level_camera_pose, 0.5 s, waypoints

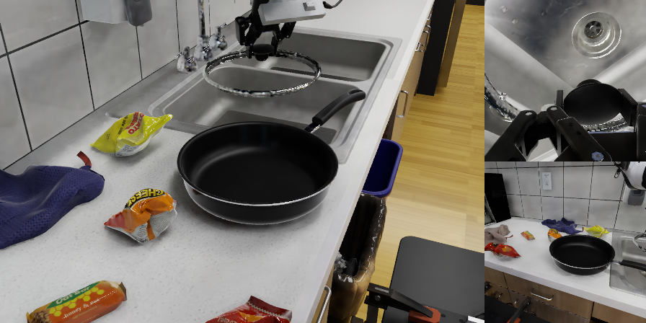R 44 385 1116, -11 94 33, -92 2 -39, 59. Camera 626, 0 52 85, 100 0 0
R511596529489594533408502461059

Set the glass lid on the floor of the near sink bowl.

R511630534488594532407500463019
